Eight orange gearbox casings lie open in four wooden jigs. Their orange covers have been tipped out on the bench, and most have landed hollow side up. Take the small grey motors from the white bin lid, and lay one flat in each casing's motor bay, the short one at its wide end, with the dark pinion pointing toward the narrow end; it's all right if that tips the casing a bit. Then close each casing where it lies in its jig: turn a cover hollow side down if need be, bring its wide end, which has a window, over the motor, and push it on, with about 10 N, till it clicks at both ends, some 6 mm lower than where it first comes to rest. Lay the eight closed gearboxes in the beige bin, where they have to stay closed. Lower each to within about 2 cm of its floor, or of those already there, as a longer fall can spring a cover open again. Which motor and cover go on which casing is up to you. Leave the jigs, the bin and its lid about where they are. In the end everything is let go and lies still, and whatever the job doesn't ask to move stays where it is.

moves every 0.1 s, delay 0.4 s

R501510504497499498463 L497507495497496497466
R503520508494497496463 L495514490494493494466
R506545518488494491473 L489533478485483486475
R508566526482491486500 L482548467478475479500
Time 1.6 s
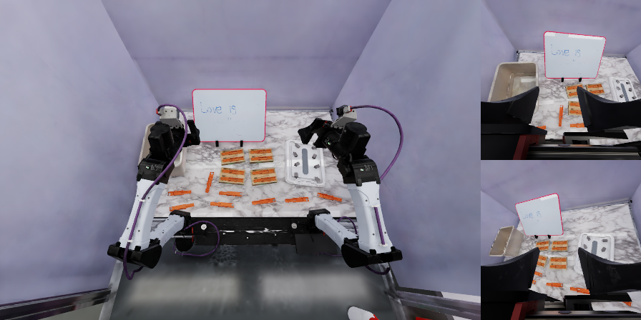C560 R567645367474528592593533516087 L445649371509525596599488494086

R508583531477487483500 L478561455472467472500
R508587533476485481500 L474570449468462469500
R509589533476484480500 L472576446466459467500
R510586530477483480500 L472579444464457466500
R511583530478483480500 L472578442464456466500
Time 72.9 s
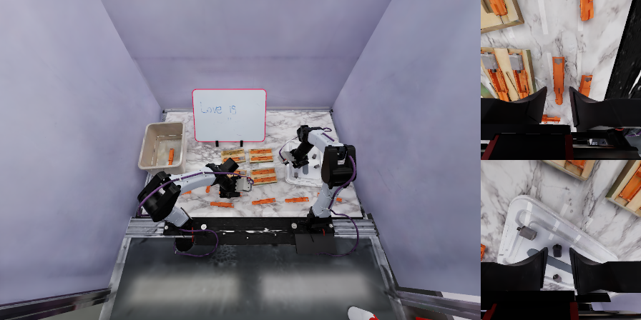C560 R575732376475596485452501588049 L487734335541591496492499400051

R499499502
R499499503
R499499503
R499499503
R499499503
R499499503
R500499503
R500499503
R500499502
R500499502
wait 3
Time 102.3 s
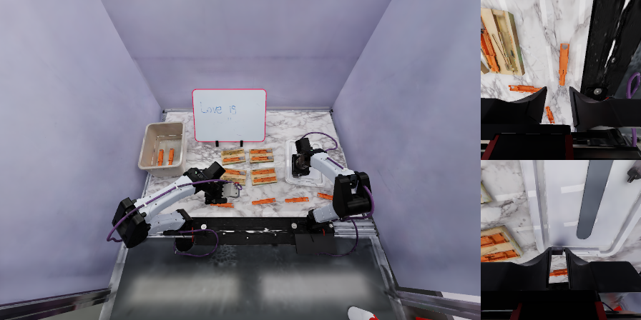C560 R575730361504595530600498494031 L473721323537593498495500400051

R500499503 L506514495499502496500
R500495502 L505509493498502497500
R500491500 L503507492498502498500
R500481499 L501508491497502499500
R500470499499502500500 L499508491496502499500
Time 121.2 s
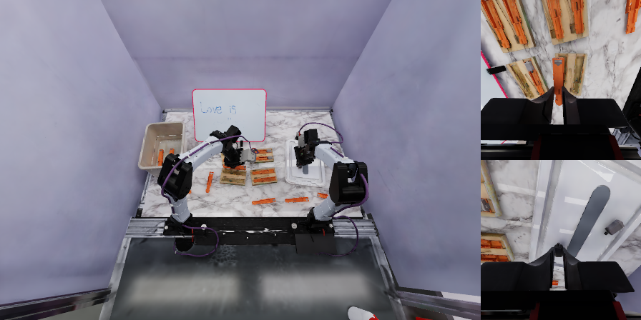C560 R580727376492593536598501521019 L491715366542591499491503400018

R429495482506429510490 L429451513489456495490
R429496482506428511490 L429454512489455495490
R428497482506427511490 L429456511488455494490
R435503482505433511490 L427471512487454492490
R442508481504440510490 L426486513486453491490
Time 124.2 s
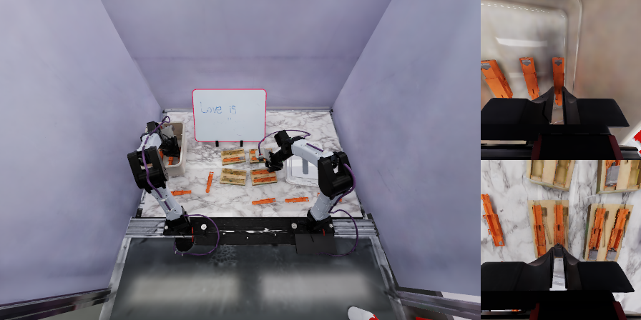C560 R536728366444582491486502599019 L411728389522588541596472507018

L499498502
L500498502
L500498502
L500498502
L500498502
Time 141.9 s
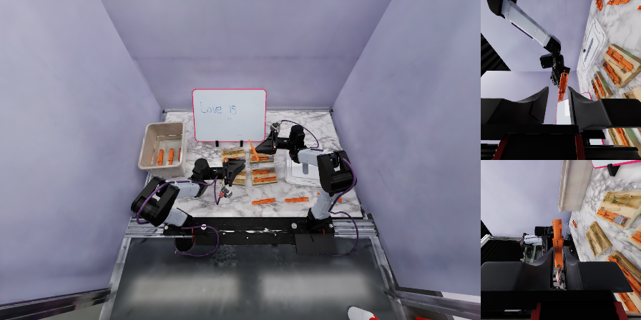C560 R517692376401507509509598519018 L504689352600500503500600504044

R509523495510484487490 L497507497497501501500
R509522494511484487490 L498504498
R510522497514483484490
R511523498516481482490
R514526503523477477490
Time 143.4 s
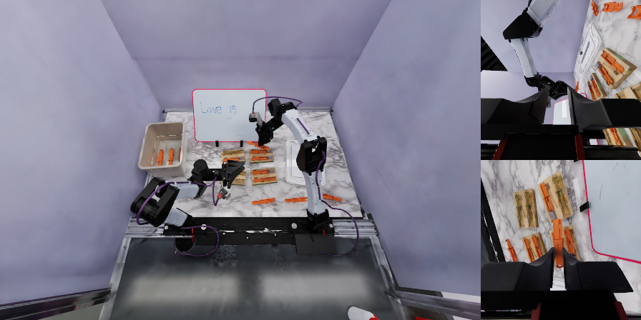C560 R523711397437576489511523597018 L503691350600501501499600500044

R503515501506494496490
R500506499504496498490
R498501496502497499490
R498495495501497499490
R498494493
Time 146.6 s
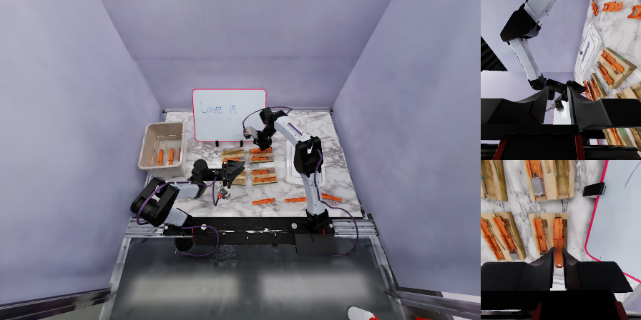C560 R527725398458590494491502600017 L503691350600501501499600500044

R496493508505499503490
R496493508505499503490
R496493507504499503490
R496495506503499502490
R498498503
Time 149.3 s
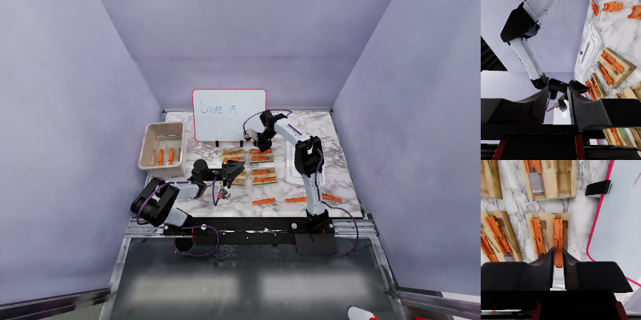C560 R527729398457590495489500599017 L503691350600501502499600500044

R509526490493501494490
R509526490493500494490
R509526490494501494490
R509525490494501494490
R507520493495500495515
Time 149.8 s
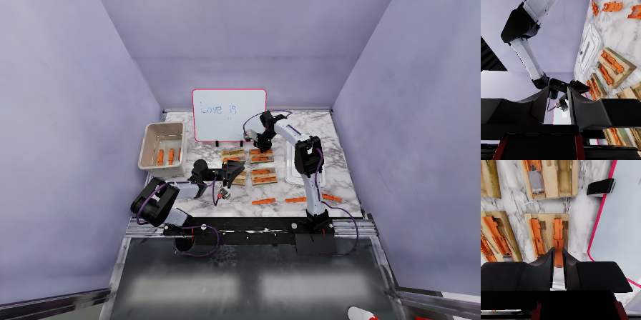C560 R527730398457590495489500599017 L503691350600501502499600500044

R505514494496500496515
R503507497498500498514
R500500498499500499500
R497490502502500501500
R495484505503500502500
R495479505503500502500 L504503506495497502500
R495474504503500502500 L507506512490495504500
R499465504503501503500 L515513527477489510500
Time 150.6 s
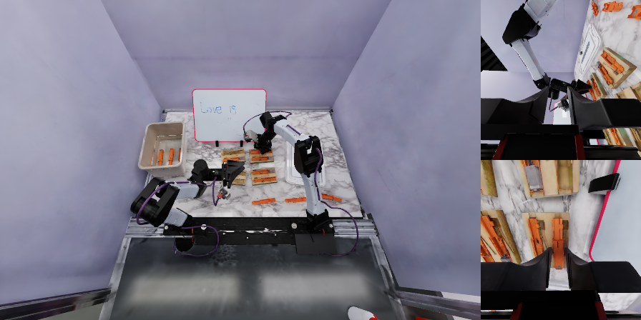C560 R528732398458591494490501599031 L503691350600501502499600500044

R503458502503501503500 L523516540467484513500
R522459499503506504531 L530523551456479517500
R540459497504510507531 L530534555448475521500
R562464494504516509523 L527547557441472524500
R575471492505519511500 L525551555438471526500
R578479496507520512500 L520550547440472525500
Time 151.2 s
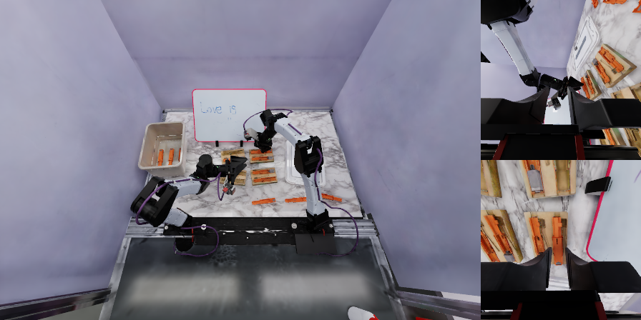C560 R529728399458591495490501600035 L508693358599508510493598484044

R576486497508519513500 L517547539443473524500
R573487499508518513500 L513544527448476521500
R572488499509517512500 L511539520452478520500
R572487499509517512500 L510534513456481518500
R572487498509516511500 L510529510459483516500
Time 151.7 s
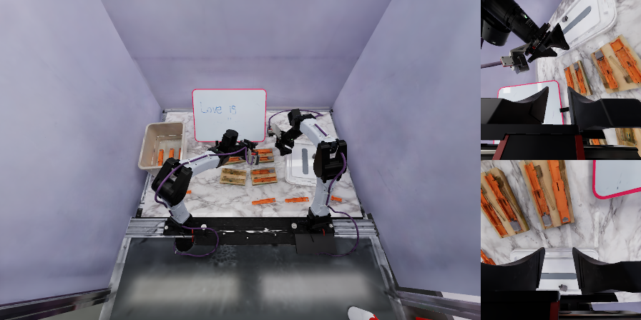C560 R558721393453588504516503599062 L521703384588542523487568428044

R560492498509513510500 L508530505464485514500
R548498498508510509500 L505533501467486513500
R524510499506504507500 L500535491475490510500
R508519502505500505500 L498534486483494507500
R498524505504497504500 L496527482489497505500
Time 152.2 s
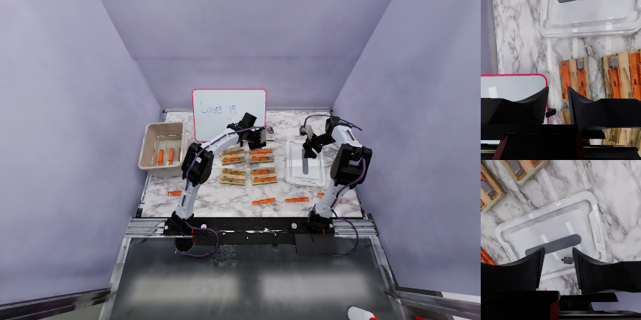C560 R589722391447582521542504591062 L528714399573566517497528404044

R496525505503497504500 L501517488495498502500
R497517507504498503500 L503509493
R496509507504499502500 L505505496
R497502507504499502500 L506499498
R496500506503499502500 L507496498
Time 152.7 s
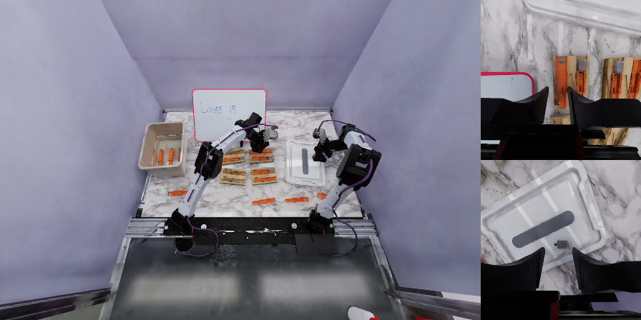C560 R603727389446579530551503586062 L529728400563577505507501400044

R496499505503499503500 L507496497
R496499504502499503500 L506496497
R496499504502499503500 L506495497
R496500503502499502500 L506495497
R497500503 L506495497
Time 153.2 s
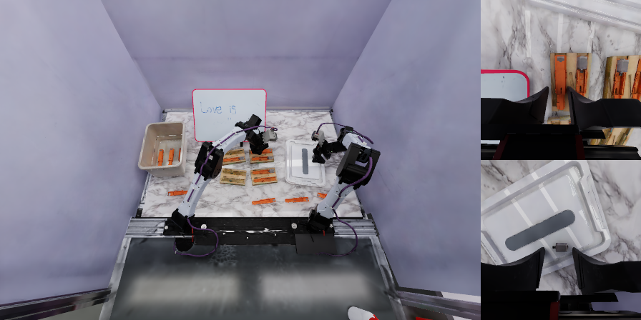C560 R604730389446578530550502586062 L528731399562578505508500400044

R498500502 L505495497
L504496497
L503496499
L501496500
R500501498 L500496500
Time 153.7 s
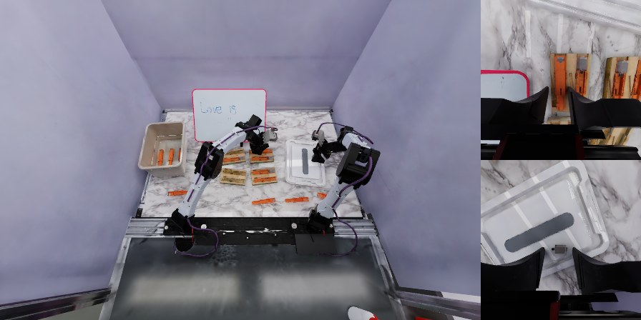C560 R603730390444576532550501587062 L529731399563578505508500400044

L500496500
L500496500
L500496500
L500496500
L500496500
L500497500
L500497500
L500497500
L500497500
L500496500
L500497500
L500497501
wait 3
R501500500500501500500 L501500500500500500488
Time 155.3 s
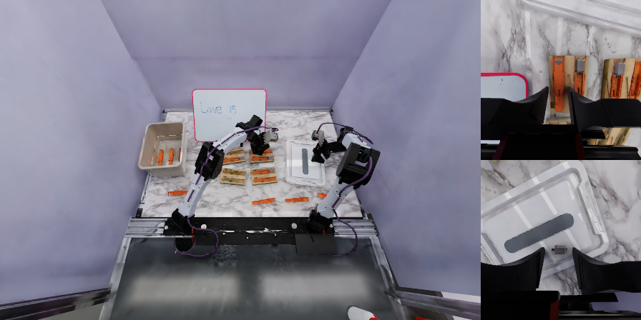C560 R603730390443576532550501587062 L530731398563577505508500400044

R502501499500502500500 L501500500500501500488
R502501499500502500488 L501500500500500500474
R501499500500502500488 L500500501500500500482
R503497503501502500483 L500500500500500500472
R503497503501502499491 L500500501500500500478
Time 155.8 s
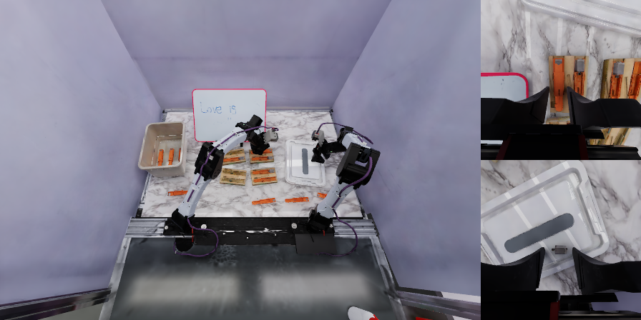C560 R602730390443576532550501587062 L530730398563577505508500400037

R503497503501502499477 L501498500500500500479
R502497503501502500482 L500496500500500500479
R502497502501501500462 L501489500
R501497501500501500469 L500483501
R500496501500503500469 L500472501
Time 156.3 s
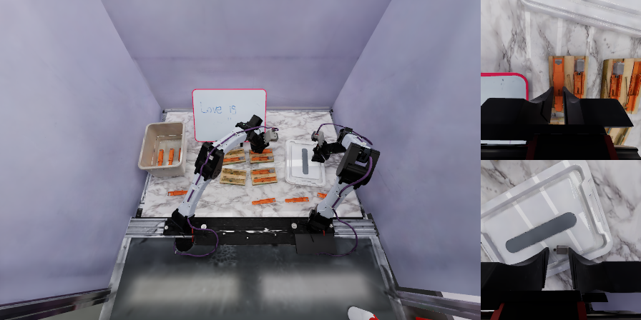C560 R602731389443576531550502586041 L530730398563577505508500400022

R499494501501506499469 L499467500
R499493503501518499490 L489465497498497501490
R498492503501528499490 L478468494497494502490
R500492506501540498490 L455473491496487503490
R501492512502547498490 L436470492497480503490
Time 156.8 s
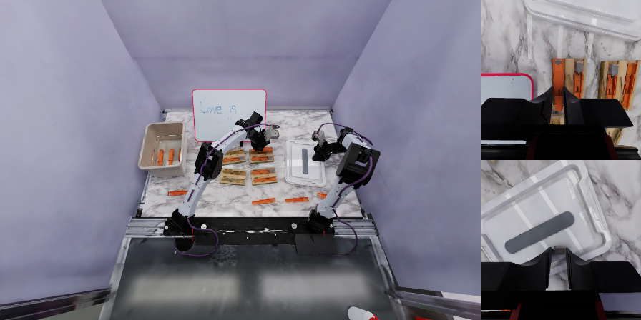C560 R603731390444576532553503585031 L531724399564576507508502400022

R502493516503552497490 L420466497499473502490
R506493519503556497490 L416463507504469501490
R509493520504554497490 L416467510505468502490
R511493519505552497490 L417475509504468503490
R512495516505540497490 L417480507502468504490
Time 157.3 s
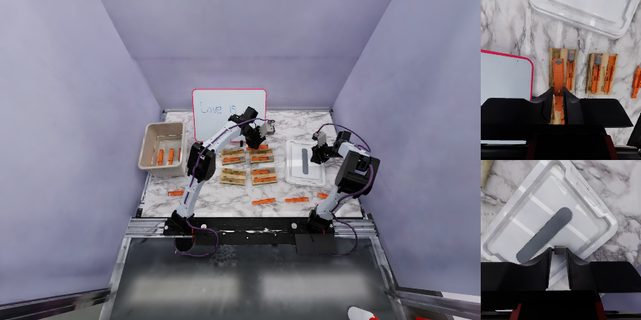C560 R601731386459578548579505561031 L519712394562578508517497401022

R511496513505530497490 L415483505501467504490
R511496511505519497490 L413482503500467504490
R509496509504512496490 L412481501500467505490
R506496507504506496490 L412482498499467505490
R504496506503504496490 L412484495497468505490
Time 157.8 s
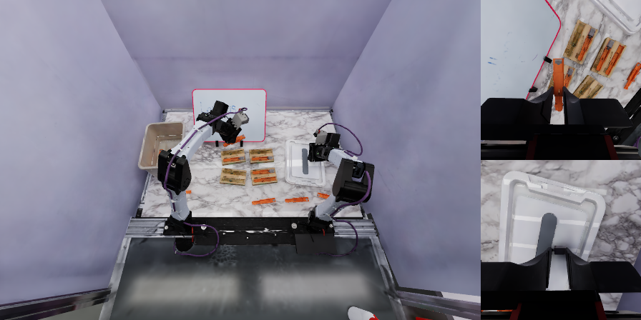C560 R600731389491579560599503511031 L488696394555577533550501414022

R503496506503502496518 L411491493496468505490
R502496506503501496518 L410494492495467504490
R502496505503501497517 L409500493496467504490
R502496504502500498500 L408503493497467504490
R502492502 L408507494498467504490
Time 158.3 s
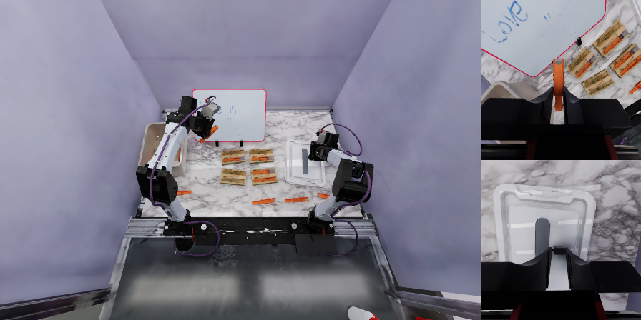C560 R602731390498579562600503499031 L459684395540575553577505436022

R501488502 L408512493498467503490
R500477501 L412520493497468503490
R500469501500498499500 L416525495498470503490
R499466501498488498500 L434543499499476503490
R499467502496479497500 L449561501499482503490
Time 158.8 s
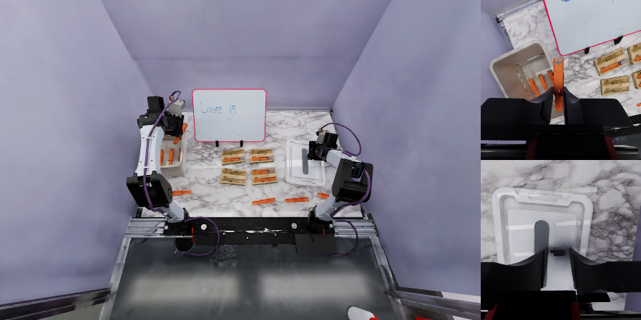C560 R602730391501577563600500498048 L422680392513576564596506474022

R497479499492463495500 L466581502498489502490
R494491494489450493500 L474585505500493503490
R493503491486440492500 L477580509503495504490
R489512487483434492500 L478578511504496505490
R487514484482430493500 L479565512504496505490
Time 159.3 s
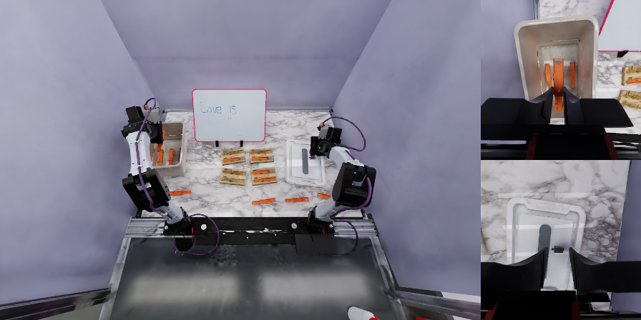C560 R602720393499576565600496506048 L399692387495578562600505502022

R486511482482429494500 L480553511504497505490
R487509479483430495500 L482534511505497505490
R487509477483432496500 L484523509504497505490
R486515474484442498500 L488516505502498504490
R485520474484452500500 L490515502500498503490
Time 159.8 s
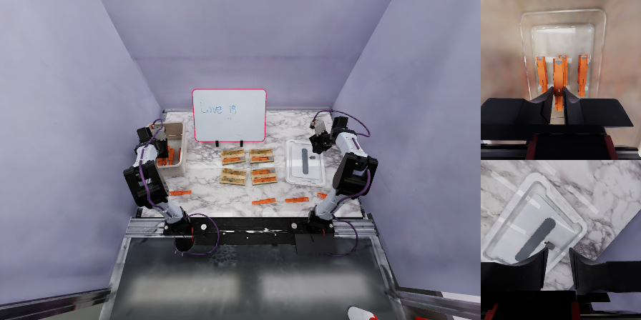C560 R603717395474586545574488566048 L396721385494580560600504505022

R485527476487467502500 L492516499499498502490
R488532480489479503500 L493517497497498502490
R491530484492488503500 L493518496497498502490
R492530485492493504500 L493518495497498501490
R492526487493495504500 L494516495497498501490
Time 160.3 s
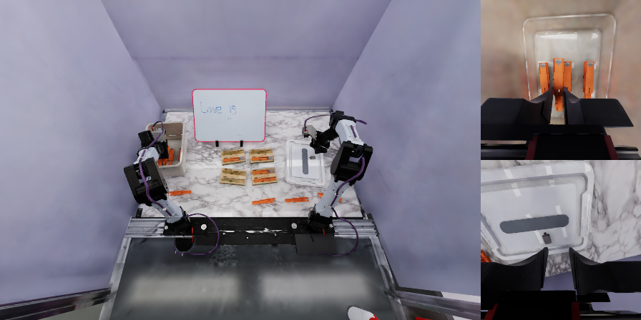C560 R602721394465593513516493598048 L393724388491575565600506506022

R493520490494497504500 L494510496497498502490
R493516490494497504500 L496503498
R493513490493498504500 L499503498
R493511489493498504500 L500503498
R493511488492498504500 L501502498
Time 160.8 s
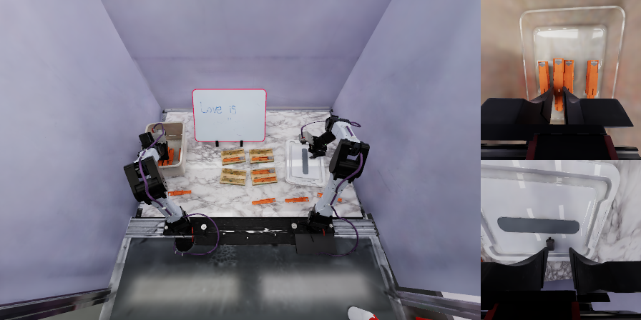C560 R601728392464593506504495600048 L392728388491576564600506507022

R493511488493498504500 L501502498
R494510488493498504500 L502502498
R494509489494498504500 L501502498
R494509489494499504500 L501502498
R494508490494499504500 L500502498
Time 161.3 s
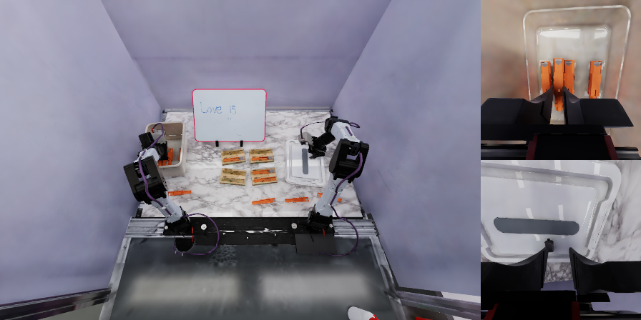C560 R600729393464593506503495600048 L391728388489576564599508508022

R494508490494500504500 L500502498
R495508490494500504500 L500502498
R495508490494500503500 L501502498
R495508490494500503500 L501502498
R495508490494500503500 L501502498
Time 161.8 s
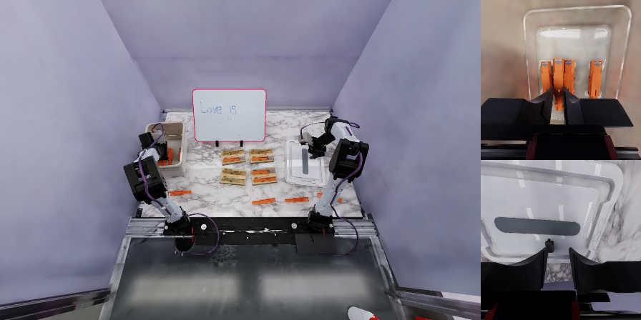C560 R600729393464593505502495600048 L391728388489576564599508508022

R495508490494500504500 L501502498
R495508490494500504500 L501502498
R495508490494500503500 L501502498
R495508490494500503500 L501501498
R495508490494500503500 L501502498
R495508490494500503500 L501501498
R495508490494500503500 L501502498
R495508490494500504500 L501501499
R495508490494500504500 L501502499
R495508490494500503500 L501501499
R495508490494500503500 L501501499
R495503491494500503500 L501501499500500499514
R496497492494500503500 L501501499500500499509
R496491490494501503500 L501494499500500499508
R496486490495501503500 L501483503
R497488489497502503500 L502457508504501500500
R497490489499502502500 L502431514507501502500
R498497492500502502500 L502402520510501503500
R498503493 L505384520511501503500
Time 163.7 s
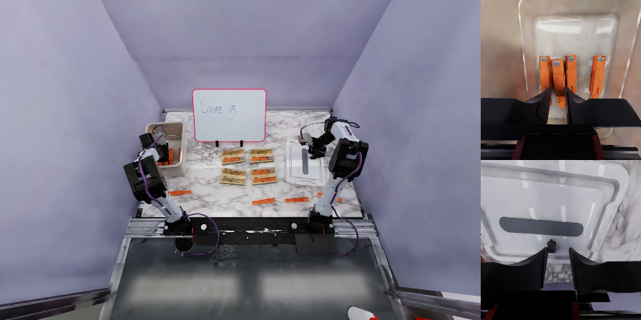C560 R600729391463593501502499600048 L391730385489580559599507509031

R499502498502502501500 L510390505509494501500
R500501502504502501500 L514405487505488497500
R501498503504502501500 L519437455499472491500
R501495503504502501500 L520456433496460487500
R501494503504502501500 L520469417495448485500
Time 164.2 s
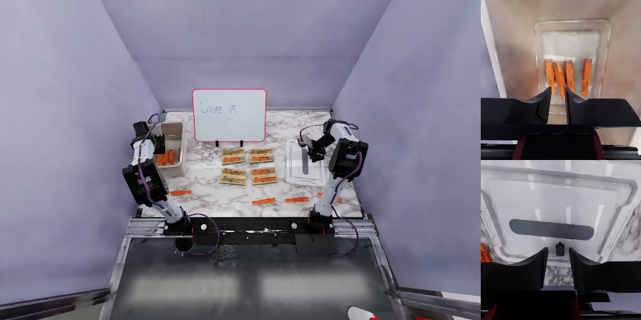C560 R599731387462592496502505600048 L392709388489580559599508508031

R501494503503502501500 L520476410495442484500
R501494503503502501500 L518490411494439485500
R501494503503502501500 L516501415494437485500
R500494503503502501500 L510526432496439491521
R499495502503502501500 L506545447498440496521
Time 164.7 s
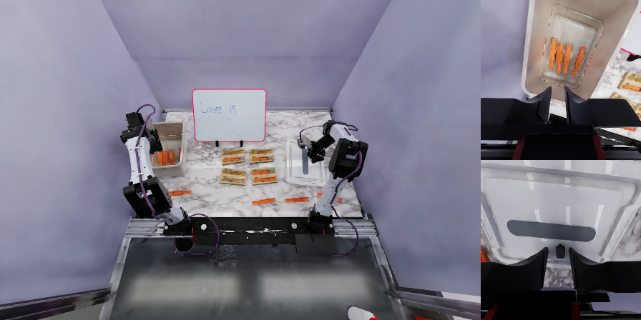C560 R599733387462593497502504600048 L398690369478586546591501541031

R499494502 L502564464501443503516
R499494501 L496571479504445508500
R500495500 L492567494508452512500
R500496500 L488561506511458514500
R501498500 L487548517514470513500
